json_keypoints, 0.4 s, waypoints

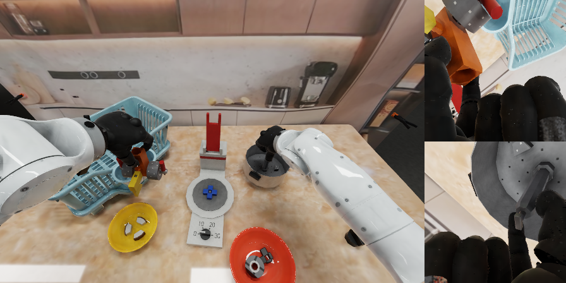R 601 -208 105, 0 1 -100, -99 -10 0, 35, tips -9 -131 187, -8 -169 186, -10 -141 106, 3 -138 95, 18 -131 88. L 450 177 277, -1 -18 -98, 100 -8 1, 25, tips -4 135 182, -2 172 178, -14 141 92, 4 140 85, 17 139 82. Camera 170 -9 615, 70 1 -71, 1 -100 0
{"right": {"points": [601.3, -208.7, 225.0, 628.6, -205.4, 105.0, 574.0, -210.9, 104.9], "thumb": [-8.7, -131.0, 186.6], "index": [-8.5, -168.8, 186.2], "middle": [-9.5, -140.5, 106.0], "ring": [3.0, -137.5, 94.9], "little": [18.4, -130.7, 87.8]}, "left": {"points": [451.1, 198.6, 394.6, 472.5, 175.2, 276.7, 427.6, 178.7, 276.4], "thumb": [-4.1, 134.7, 181.6], "index": [-2.2, 171.5, 177.9], "middle": [-14.4, 140.5, 92.0], "ring": [3.7, 140.1, 85.0], "little": [17.1, 139.1, 81.6]}}

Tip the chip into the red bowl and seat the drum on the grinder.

{"right": {"points": [600.9, -208.5, 224.3, 610.8, -206.8, 104.3, 590.9, -208.7, 104.3], "thumb": [0.1, -138.7, 181.9], "index": [-3.9, -159.9, 181.6], "little": [18.3, -130.8, 87.6]}, "left": {"points": [450.9, 198.8, 394.4, 462.8, 176.1, 276.5, 437.1, 178.2, 276.3], "thumb": [-4.4, 134.8, 181.6], "index": [-2.4, 172.0, 178.1], "middle": [-14.5, 140.6, 91.9]}}
